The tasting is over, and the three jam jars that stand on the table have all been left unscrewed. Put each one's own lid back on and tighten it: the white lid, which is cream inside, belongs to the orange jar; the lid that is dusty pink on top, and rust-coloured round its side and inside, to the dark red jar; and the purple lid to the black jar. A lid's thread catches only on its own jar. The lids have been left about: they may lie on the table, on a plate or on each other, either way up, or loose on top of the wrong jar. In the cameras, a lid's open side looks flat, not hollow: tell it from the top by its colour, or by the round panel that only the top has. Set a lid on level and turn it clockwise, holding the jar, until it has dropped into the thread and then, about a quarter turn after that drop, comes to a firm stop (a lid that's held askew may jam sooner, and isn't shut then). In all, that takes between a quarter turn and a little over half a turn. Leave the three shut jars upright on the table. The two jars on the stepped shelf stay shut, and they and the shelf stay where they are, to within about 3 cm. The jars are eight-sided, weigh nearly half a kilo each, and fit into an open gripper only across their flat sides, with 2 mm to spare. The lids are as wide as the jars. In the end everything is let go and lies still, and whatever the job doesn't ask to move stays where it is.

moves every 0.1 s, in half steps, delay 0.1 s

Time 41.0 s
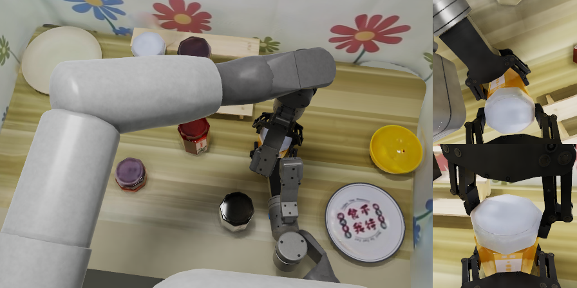C570 R535712328496524597600500504070e582665203 L535698325499600500410499544071e468597296

L500500500500500500490
L500500500500508500490
L500498500
hold
hold
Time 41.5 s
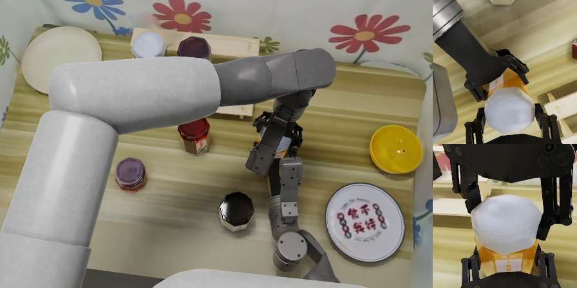C570 R535712328496524597600500504070e582665203 L535698325499600500412499547071e468598296

L500498500500514500490
L500498500500526500490
L500500500500500500490
L500500500500500500490
L500500502500506500490
L500498500
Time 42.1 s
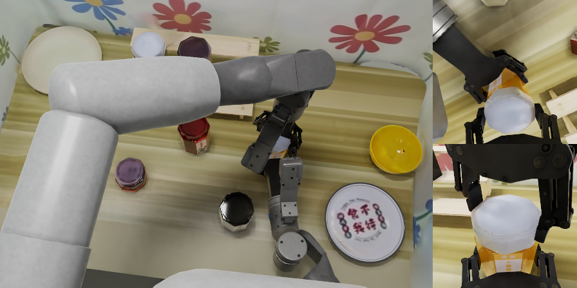C570 R535712328496524597600500504070e582665203 L535698325499600500416500554072e468598296

hold
hold
R500500502500500500514 L500498500500500500514
hold
hold
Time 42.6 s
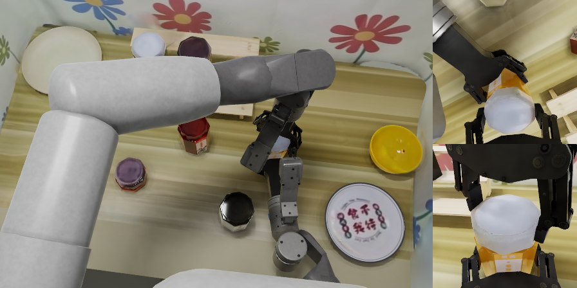C570 R535712328496524597600500504070e582665203 L535698325499600500416499554072e468598296

hold
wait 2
L500500500500492500500
L500500500500482500500
R501468476 L500466500500486500500
R503436451 L500430498e480468503
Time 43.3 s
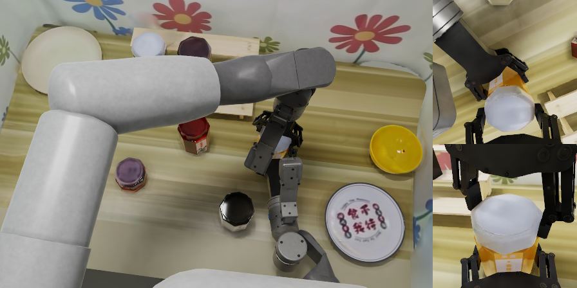C570 R535711327496524597600500504071e582664202 L535697324499600499412500548072e467596296

R503416431 L503404504e478450501
R501412423 L502398502
R499446452 L501438506504454499500
R499486480 L499480506504406499500
R501500496 L492502501500392502500
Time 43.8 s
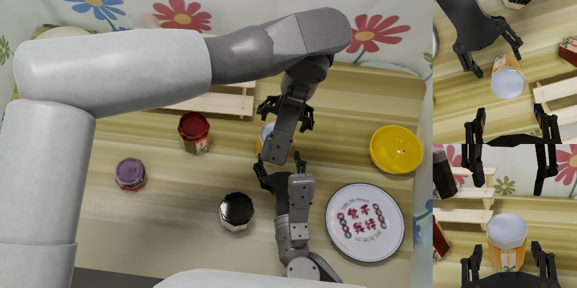C570 R535695315496524597600500504071e590660191 L535678325500600500401500514072e464586296

R501500496 L494502501500392502500e510484497
R501500496 L498504498500440502500e511484494
R502502498 L497502505503488504500
hold
hold
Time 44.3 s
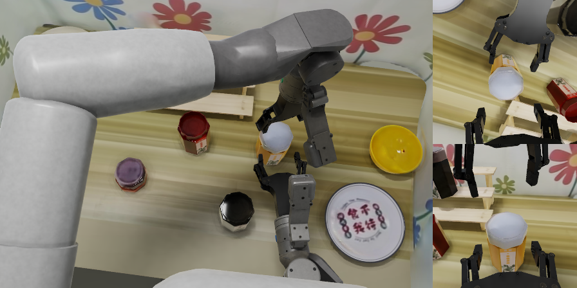C570 R536695314496524597600500504071e590659190 L535678325500600500406500467072e465584296

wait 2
R502500500e501498496
R505500495502494498500e504494487
R509500491506486497500e509488475
R514502484509480495500e509482464
R517508473509476491500e510478456
R519518461506472487500e513474452
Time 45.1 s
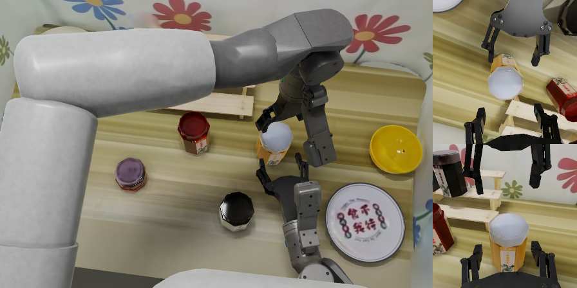C570 R536694311482518597598496519071e592656184 L535678325499600500406499467072e465584296

R515524449504468483500e513470452
R514530440501466480500e513466452
R512534430499464478500e514466456
R514538425497464480500e515466460
R512536430496468482500e512470468
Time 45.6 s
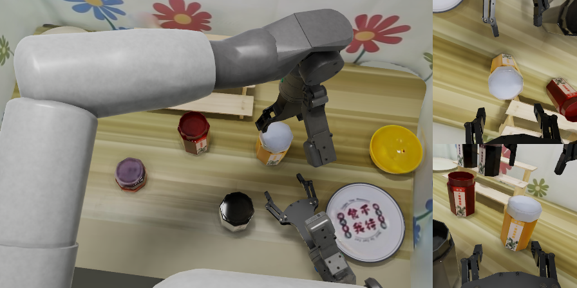C570 R537700297457520588586481547071e595649174 L535678325499600500406499467072e465584296

R512532444494478485500e509476477
R509520464497486490500e504486485
R506506485499494496500e501494494
R506502499
hold
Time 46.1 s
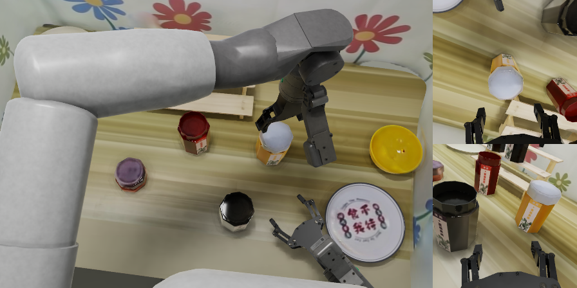C570 R539705287446527580576475560071e596645170 L535678325499600500406499467072e465584296

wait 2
R500504500e496502501
R492510499496494503500e492508503
R483514496493488505500e483514506
R480514499491486509500e477520509
R473516498491484511500e471526512
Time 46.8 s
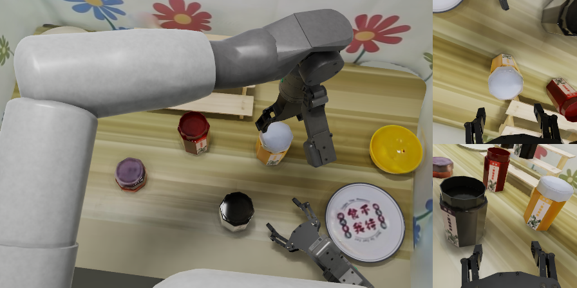C570 R536708285440529575572479566071e595646170 L535678325499600500406499467072e465584296

R471514494491482511500e468528515
R471510492490480514500e466528515
R470506490490480516500e466526517
R472500490494482515500e468524519
R477496491496484513500e472520516
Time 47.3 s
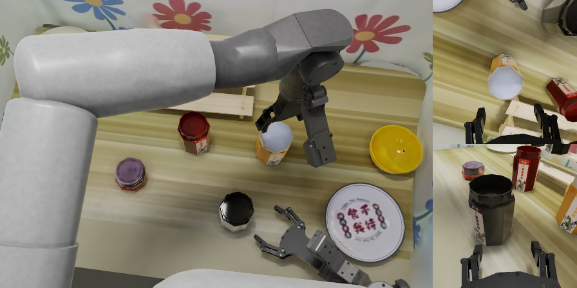C570 R527712279422527557558496581071e587652173 L535678325499600500406499467072e465584296

R483494494495488511500e480516513
R492494501499494506500e487510510
R497496505e493506505
R499496504
R499496504
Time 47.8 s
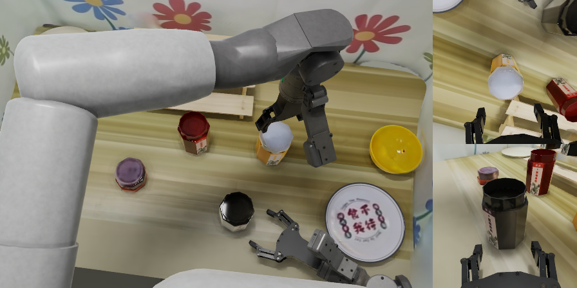C570 R525711278418525552554500584071e583655175 L535678325499600500406499467072e465584296

R499496504
R499498504
R499498504
R501498504
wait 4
L498502498499496496500e490500501
L497506496496486488500e474500504
L491510495491472479500e452500507
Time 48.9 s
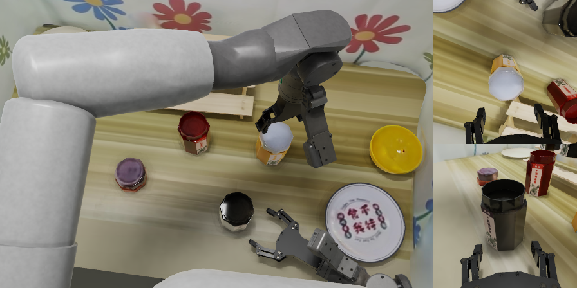C570 R525711278418524552553500584071e583655175 L535679324502600499406501465072e463584296

L484510498488460473500e430500506
L472508504486448470500e411500502
L461508509485438468500e396502496
L440508516488430469500e385504488
L420510517488426475500e380506476
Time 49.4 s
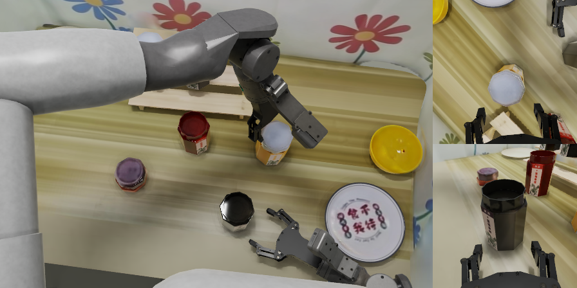C570 R525711278418524552553500584071e583655175 L528681326534594496441518422072e440585295

L401514512490424483500e380508466
L387516504490424489500e385510457
L377520489489430495500e392510448
L375522475488438502500e406512446
L386522463487448508500e420512447
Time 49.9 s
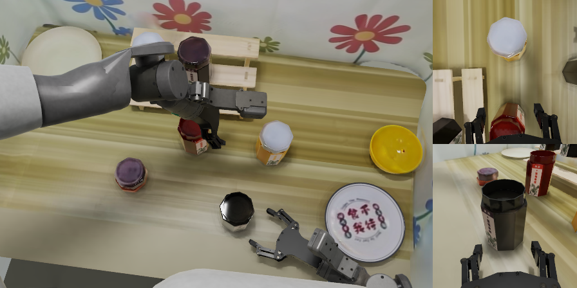C570 R525711278418524552553500584071e583655175 L499686326538592513504512401072e414588286

L406518461489460508500e437512452
L432514463493472505500e454508462
L458510474495484505500e472504476
L484502490498494502500e491502491
L498496500
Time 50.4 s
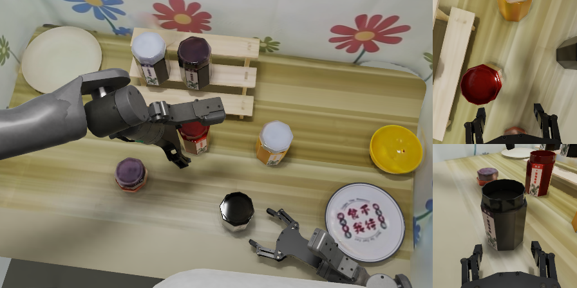C570 R525711278418524552553500584071e583655175 L484690319530594514525507404072e402590277

hold
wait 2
L486506502499494504500e498502498
L453528498496482513500e495508497
L414554490493470523500e491518493
L381570472490464532500e486524490
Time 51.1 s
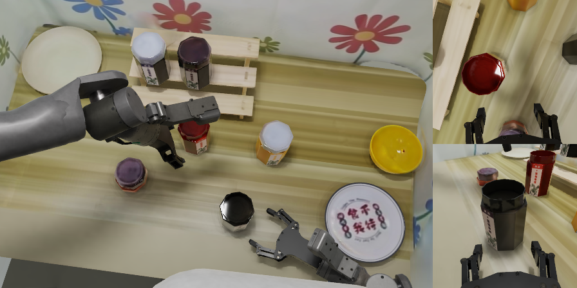C570 R525711278418524552553500584071e583655175 L475694318520597516537507407072e401591276

L373568457487468536500e486524490
L388554453487476534500e491520491
L429534466491486521500e493514495
L470514484495494509500e497506496
L491504495
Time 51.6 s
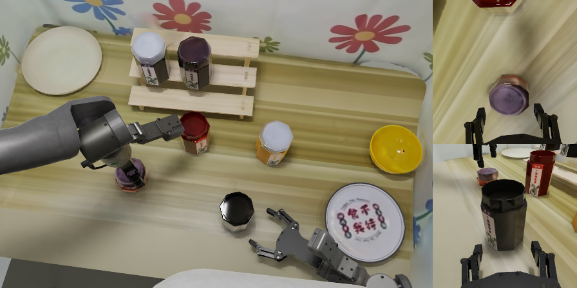C570 R525711278418524552554500584071e583655175 L453705310495599509551510415072e399595275

hold
hold
hold
R492500503 L498506500
R485502508 L500510500
R481504511 L502512500
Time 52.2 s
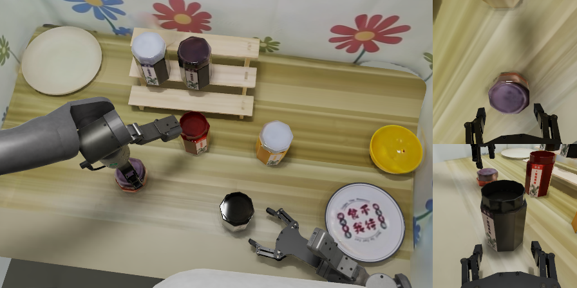C570 R524711279418524552554500584071e583656176 L452706310495599509552510415072e399596275

R481504511500498500500 L500512498
R481504509 L498512498500498500500
R481504509 L500512498e509492509
R481504509 L502512498e510492511
R481504511 L498508502
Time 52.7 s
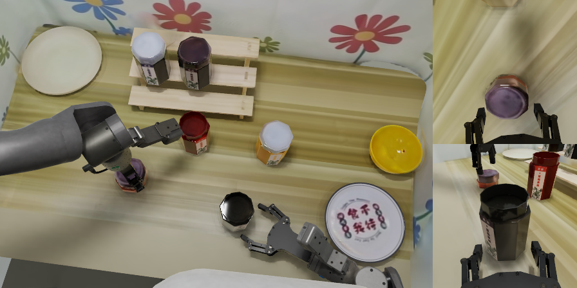C570 R519712282418524551553500585071e581657178 L453709309495600508553510416072e400596276

R481504511 L498510502502498500500
R483502508498498500500 L500510500
R485502508 L500510498
R485502508 L498510502
R486502504 L498508502
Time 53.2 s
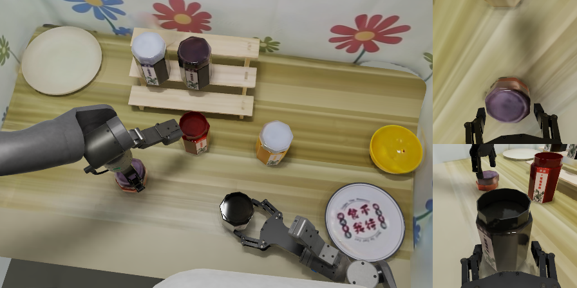C570 R516712284417524550552500585071e579659181 L452711310495599509554510416072e401596277

R489502506 L498508502
R489502506 L498508502
R489502506 L498508500
R490502503 L498506500
R490502503 L498506502
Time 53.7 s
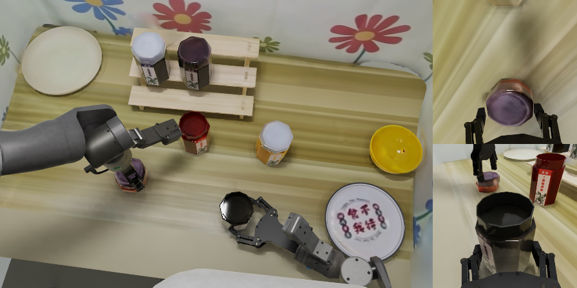C570 R514712285417524550552500585071e578660182 L452713310495599509554510416072e401597277

R490502503 L498506502
R490500503 L498506502
R490500503 L498506502
R492500503 L500506502
R492500503 L500506500498500498500
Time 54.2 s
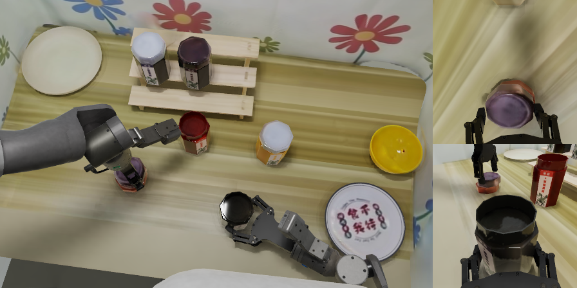C570 R512712286417524550552501585071e577660182 L451714311495599509554510416072e402597277

R492502503 L500508498495500497500
R494502503 L498506500
R496502501500500500486 L500506498494500497500
R498502500500500500486 L500510498489500495500
R498502498500500500488 L499512496487500494500
